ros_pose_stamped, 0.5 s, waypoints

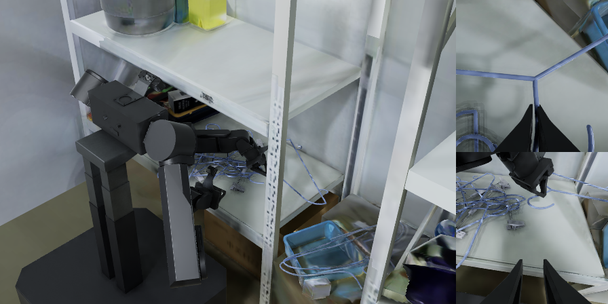R 212 -190 129, 90 12 -42, 15 -99 3, 23. L 452 -188 79, 32 -46 -83, -71 -70 12, 5. Camera -833 -1286 1410, 57 57 -59, 71 -70 0
right_pose: {position: {x: 0.2123, y: -0.1895, z: 0.1288}, orientation: {x: -0.841, y: -0.070, z: -0.536, w: 0.030}}
right_gripper: {position: 0.0229}
left_pose: {position: {x: 0.4521, y: -0.1875, z: 0.0786}, orientation: {x: 0.889, y: -0.352, z: 0.243, w: 0.165}}
left_gripper: {position: 0.0047}

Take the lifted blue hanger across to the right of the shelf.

right_pose: {position: {x: 0.1951, y: -0.2113, z: 0.1126}, orientation: {x: -0.843, y: -0.013, z: -0.538, w: 0.005}}
right_gripper: {position: 0.0241}
left_pose: {position: {x: 0.4573, y: -0.1874, z: 0.0345}, orientation: {x: 0.893, y: -0.353, z: 0.236, w: 0.152}}
left_gripper: {position: 0.0000}
